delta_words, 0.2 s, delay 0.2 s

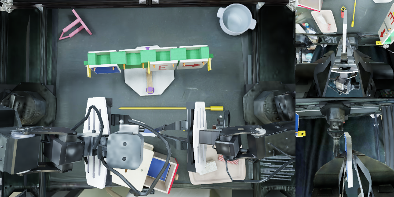R 23 524 -63, -79 61 0, -1 -1 -100, 7. L -38 448 -60, 61 79 -2, 0 3 100, 35. Camera 862, -1 100 4, 100 1 0

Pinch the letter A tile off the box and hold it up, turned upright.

R left 2 away 2 tipaway 0 close 7 L right 2 down 4 tipleft 1 close 1
